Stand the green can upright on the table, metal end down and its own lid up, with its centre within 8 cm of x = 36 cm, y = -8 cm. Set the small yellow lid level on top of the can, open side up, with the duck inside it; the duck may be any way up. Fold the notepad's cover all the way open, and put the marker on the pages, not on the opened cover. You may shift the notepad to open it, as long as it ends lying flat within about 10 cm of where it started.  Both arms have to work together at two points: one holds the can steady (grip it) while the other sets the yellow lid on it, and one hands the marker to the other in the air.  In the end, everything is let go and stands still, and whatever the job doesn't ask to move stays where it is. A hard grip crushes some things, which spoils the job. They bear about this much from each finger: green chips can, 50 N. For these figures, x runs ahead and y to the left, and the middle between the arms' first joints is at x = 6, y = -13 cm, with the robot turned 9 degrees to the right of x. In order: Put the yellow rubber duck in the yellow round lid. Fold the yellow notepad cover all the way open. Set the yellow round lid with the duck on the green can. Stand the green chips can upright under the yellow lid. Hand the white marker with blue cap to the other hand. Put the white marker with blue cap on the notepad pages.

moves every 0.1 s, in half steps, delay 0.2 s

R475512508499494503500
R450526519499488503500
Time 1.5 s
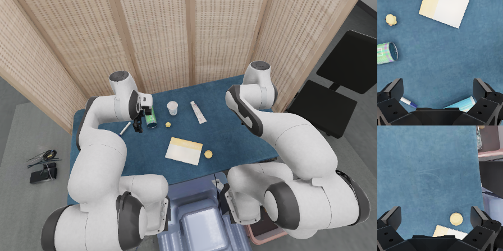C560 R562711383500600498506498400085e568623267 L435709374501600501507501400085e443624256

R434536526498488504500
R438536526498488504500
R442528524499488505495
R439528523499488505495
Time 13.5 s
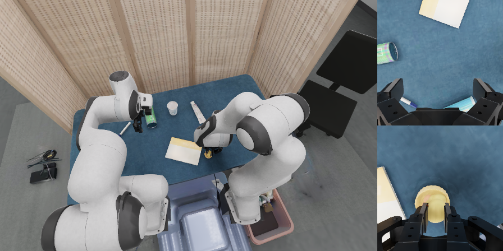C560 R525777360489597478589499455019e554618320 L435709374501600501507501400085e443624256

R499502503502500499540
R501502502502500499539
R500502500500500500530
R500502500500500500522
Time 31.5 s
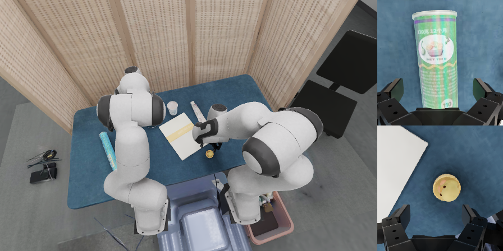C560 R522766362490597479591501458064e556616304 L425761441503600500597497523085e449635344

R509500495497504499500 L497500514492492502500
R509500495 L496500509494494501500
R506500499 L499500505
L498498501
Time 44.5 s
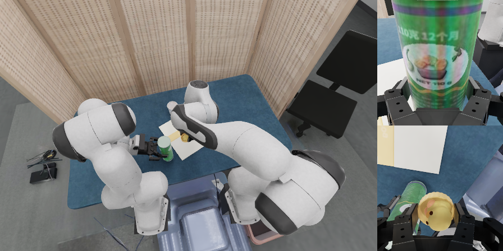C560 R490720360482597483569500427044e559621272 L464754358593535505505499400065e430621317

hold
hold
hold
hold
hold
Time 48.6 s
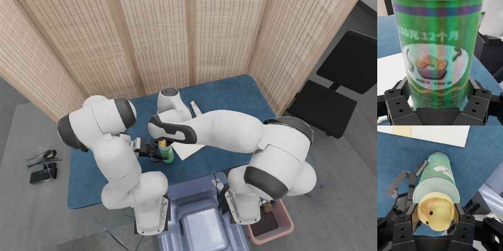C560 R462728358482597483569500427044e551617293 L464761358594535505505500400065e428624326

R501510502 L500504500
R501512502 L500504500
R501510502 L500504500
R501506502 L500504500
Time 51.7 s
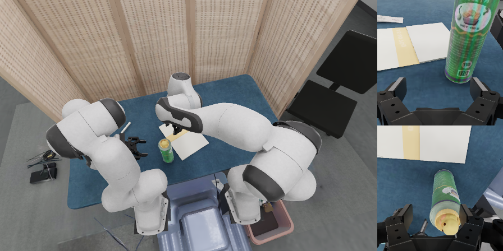C560 R472719373480597485560500420058e552617292 L429761367584550520527493404075e421624321

R493522527500508500500 L441506538488476519493
R493522530500508500500 L443504537488476519500
R491524531500508500494 L445504536490476518494
R490524530500508500494 L445506536490476518500
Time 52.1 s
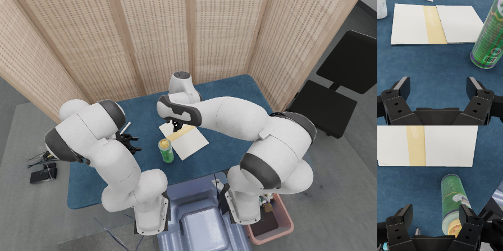C560 R471723379478597486555500417058e552617300 L417763375572563529545490411067e423622319

R489526528500508500494 L443506537490476518492
R489528528502508499500 L444504539490476518500
R488528531502508499500 L443504537490476518493
R487528529500508500500 L443506537488476519500
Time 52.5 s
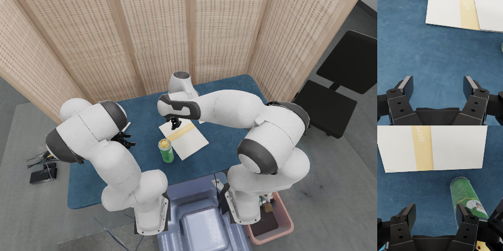C560 R469728385477597487550500414049e551617309 L405764382557574536562490422059e424622318

R485528530500508500500 L441506538487476517492
R487530529500508500500 L442508540489476516500
R492518517 L467506523495486510500
R493514516499504498495 L471504518495488510500
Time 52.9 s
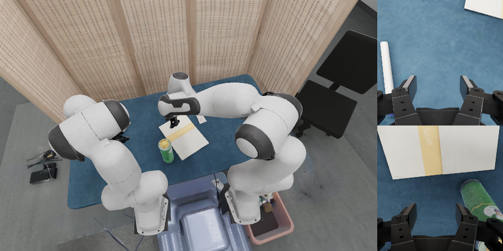C560 R466735391476596488545500411049e551619319 L392766390540583538576493435050e425622320

R494512518501504497495 L467502518493484511500
R493518519500504500500 L460502527493484511500
R495514510 L483504515496492505500
R497508507 L482502509498494504492
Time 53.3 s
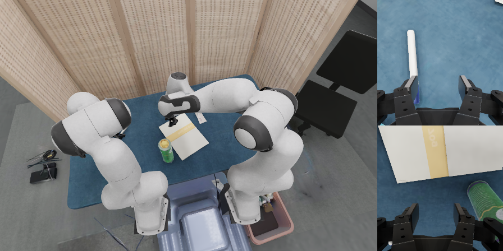C560 R465738394476596488543499410044e551620325 L386766395530587538582496443050e425623323

R494506506502502499500 L479498508497492507492
R495510510 L480498513497492507494
R496510509500504500500 L485502509496494505500
R497508507 L485502507498496504500
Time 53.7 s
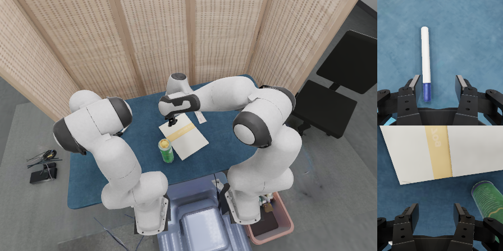C560 R464739395476596489542500409044e551621328 L382767397525589537585498447043e425624325

R497506507 L484500508498496504500
R497508507 L486500508498494504500
R497508507 L486500508496494505500
R498504504 L492500502
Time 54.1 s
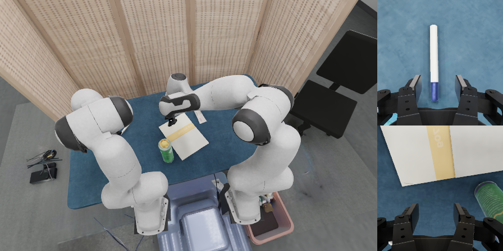C560 R464740397475596489540500409044e551622330 L380767398522590537587499451042e425625327

hold
L496498498
hold
hold
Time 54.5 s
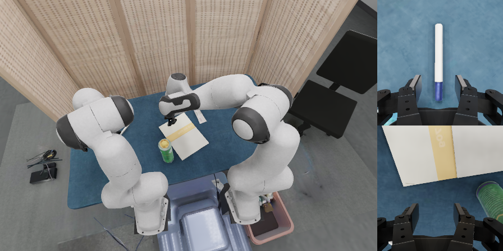C560 R463741397475596489540500409044e551622331 L379768399520591536588500452042e425626328

hold
hold
hold
hold
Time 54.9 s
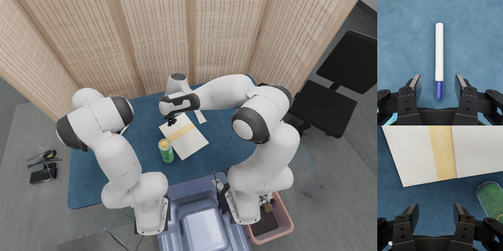C560 R464741397476596489540500408044e551622331 L379767399520591536588500452042e425626329

hold
L508518509
L513536518
L510534517
L503528517
L504520514
L506526513
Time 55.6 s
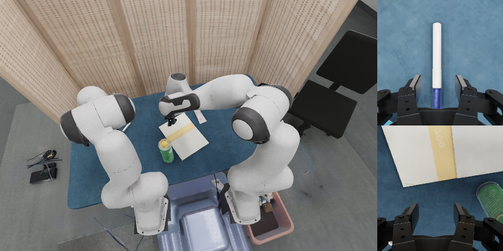C560 R464741397476596489540500408044e551622331 L381773402520591535588499452042e425629333

L507526512
L502516511
L500514504
L499518503
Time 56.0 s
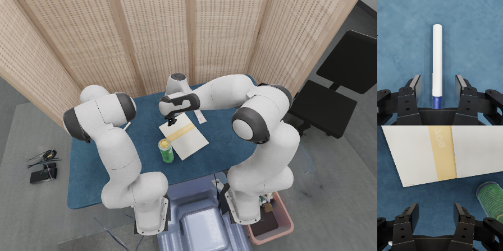C560 R464741397476596489540500408044e551622331 L382777404520591536588499452042e425631337

L499518505
L499514505503500501460
L499512503501500502460
L500508500500500500461
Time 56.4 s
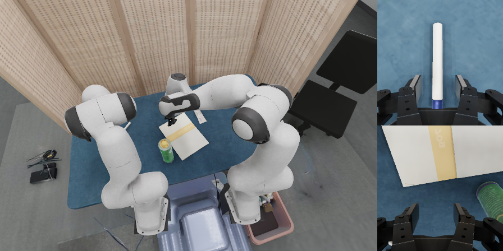C560 R464741397476596489540500408044e551622331 L382780404520591536588499452039e424633339

L501504502500500500470
L499502503500500500479
L498502501500500500487
L500502500500500500487
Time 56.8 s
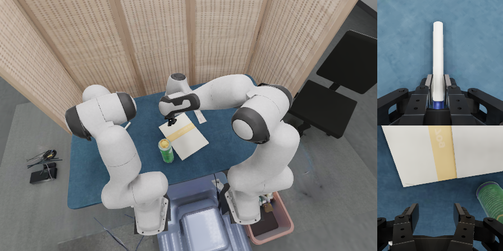C560 R464741397476596489540500408044e551622331 L382781404520591536587500452013e424633339

L500502500500500500487
hold
L500474500500506500490
L500446500500512500490
L503428498500514500490
L509434492500514500490
L524456490499514498490
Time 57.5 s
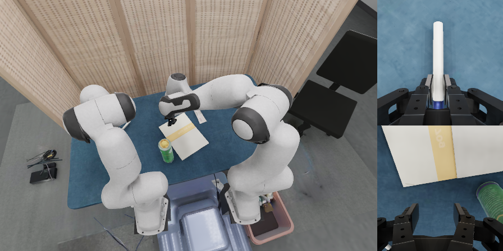C560 R464741397476596489540500408044e551622331 L382770405523591535583500444013e425629333

L534464491499514498490
L547476485500514500490
L557482482498514501490
L564488482498516501490
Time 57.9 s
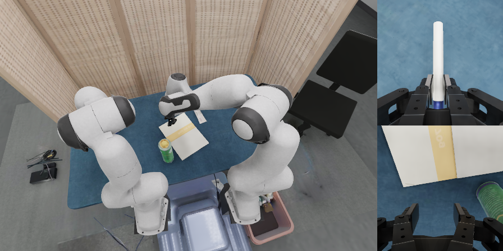C560 R464741397476596489540500408044e551622331 L388764404527591532577500437013e428624326

L563488485500514500490
L563490485500514500490
L563490480500514500490
L564490482501514502490
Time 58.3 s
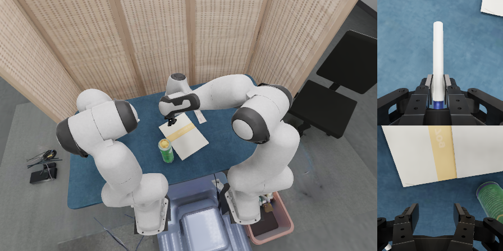C560 R464741397476596489540500408044e551622331 L402762400530591529569499428013e431621319

L562488483501514502490
L562490483500514500490
L563488485500514500490
L562488483500514500490
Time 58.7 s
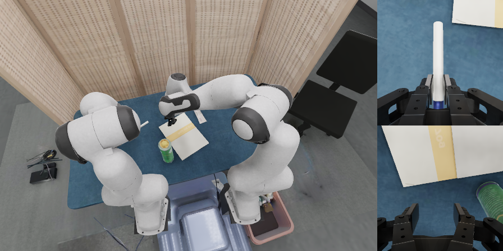C560 R464741397476596489540500408044e551622331 L415760397533591525561500421013e434619313

L564490482500514500490
L562490483500514500490
L561490484498512501490
L536492490498506501490
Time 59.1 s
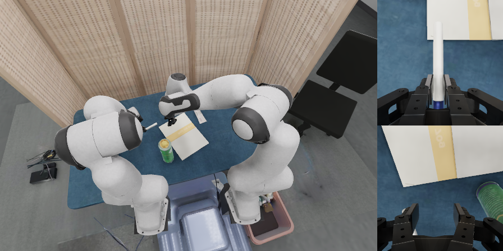C560 R464741397476596489540500408044e551622331 L429758394536591522552500414013e436617308

L531494490501506502490
L533496489500510500490
L544494487500510500490
L523494495
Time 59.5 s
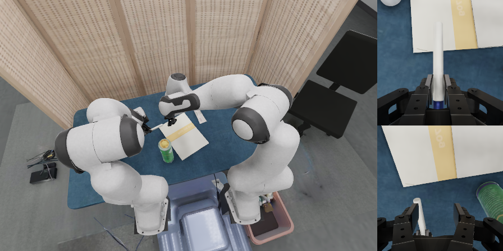C560 R464741397476596489540500408044e551622331 L438757392537591518545500411013e438617304

L513496494500502500490
L516498492500504500490
L524496493
L518494496500504500490
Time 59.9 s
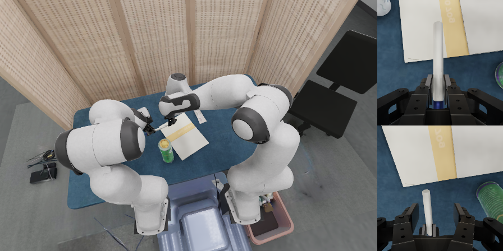C560 R464741397476596489540500408044e551622331 L441756391538591517543499409013e438616303

L513496494
L513498494500504500490
L516498495
L516496495
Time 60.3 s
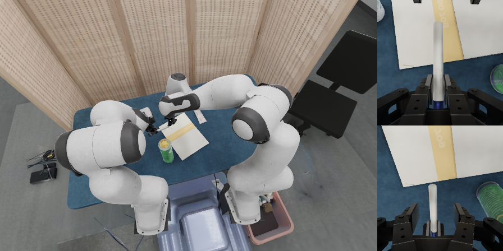C560 R464741397476596489540500408044e551622331 L445755390538591516540500408013e439616301

L507498496
L502498496
hold
hold
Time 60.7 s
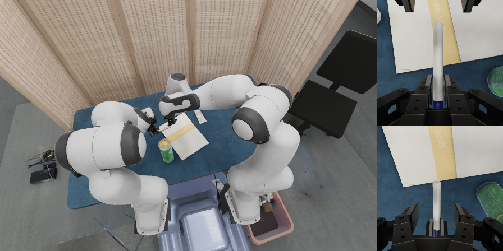C560 R464741397476596489540500408044e551623331 L446755390538591516540500408013e439616301

hold
R496524498
R492544495
R491542496
R491532501
R493522500
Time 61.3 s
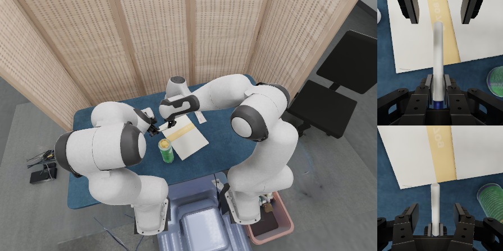C560 R463748396476596489540500408044e550624335 L446755390538591516540500408013e439616300

R489528497
R493526500
R497518502
R496514500
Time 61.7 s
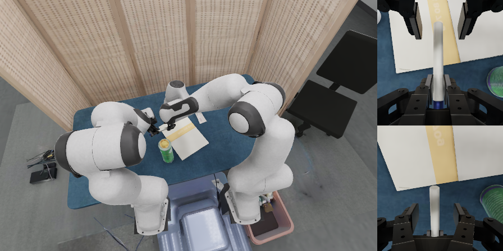C560 R461752396476596489540500408044e549626338 L446755390538591516540500408013e439616300

R495514499
R496516500
R497512502
R496510500500502500460
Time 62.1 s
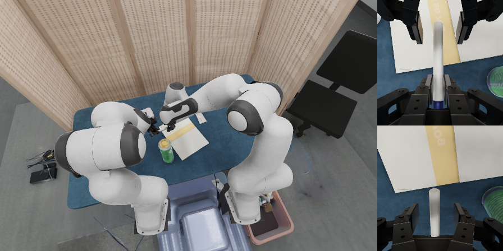C560 R461755395476596489540500408044e549627340 L446755390538591516540500408013e439616300

R496508500500502500460
R498506501500500500460
R498504501500500500469
R498502501500500500478
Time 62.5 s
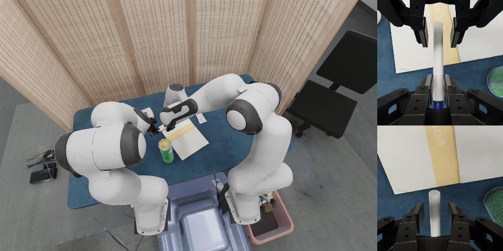C560 R460756395476596489540500408023e548628341 L446755390538591516540500408013e439616300

R497502499500500500486
R497502499500500500487
R500502500500500500487
R500502500500500500487 L501500502500502500527
L501498502500502500527
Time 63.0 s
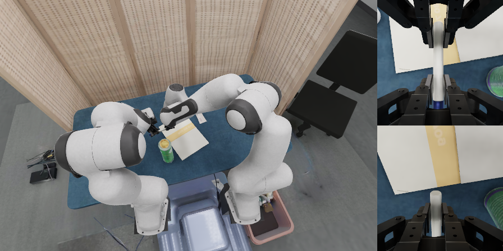C560 R460756395476597490540500408013e548628341 L446755390538591516540500408013e439616300

L501498502500500500528
L499500498500500500520
R526504496 L489478493500502500511
R550512490 L479454489
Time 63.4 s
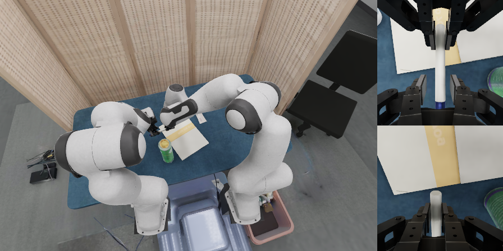C560 R460757395476596490539500408013e549628341 L447755390538591516540500408039e439616298

R569518486 L472434484
R563516485 L474436481
R556514484 L476440477498500501511
R556512484 L478438476498500501511
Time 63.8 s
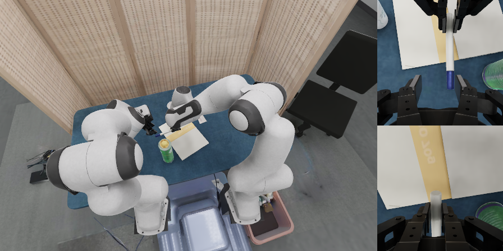C560 R472760393476597490539500408013e551626338 L442744388538591517539500408042e439616287

R536508490 L484458482500500500508
R534508491 L485460479500500500511
R540510489 L483454475498500501511
R543510490 L484452477498500501508
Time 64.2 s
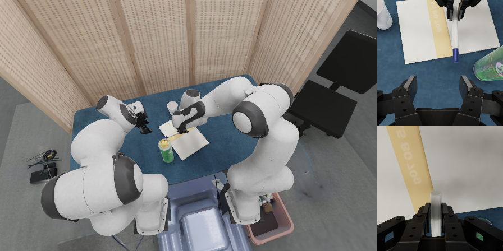C560 R480763391476597490540500408013e554624335 L438734384538591517539500408056e440618273

R543510490 L484448477499500498511
R540510489 L484452477499500498510
R541510491 L484454482500500500507
R541510491 L484450477500500500511
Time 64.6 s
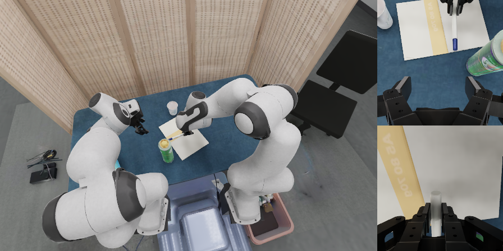C560 R490765389476597490540500408013e555623333 L435723380539591516539500408074e443621264

R540510489 L484452477498500501511
R540508489 L481456481498500501510
R546510491 L491476489
R545512489 L502504499
